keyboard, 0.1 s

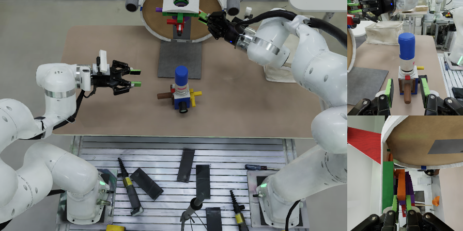R 102 855 806, -81 0 59, -1 100 -1, 12. L -146 937 589, 96 23 12, 12 0 -99, 47. Camera 1165, -1 91 42, 100 1 0

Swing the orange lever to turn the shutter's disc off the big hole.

R> a2 s2 x12 L> x1
